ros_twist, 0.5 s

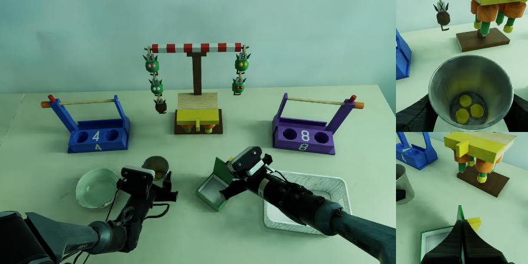R 336 -88 129, 66 53 -54, 63 -78 0, 0. L 335 118 87, 87 -21 -45, -24 -97 -1, 71. Camera 16 -12 766, 56 1 -83, 0 -100 -2

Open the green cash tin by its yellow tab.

right_twist: {linear: {x: 0.001, y: 0.001, z: 0.000}, angular: {x: 0.00, y: 0.00, z: 0.00}}
right_gripper: {position: 0.000}
left_twist: {linear: {x: 0.000, y: 0.000, z: 0.000}, angular: {x: 0.00, y: 0.00, z: 0.00}}
left_gripper: {position: 0.052}
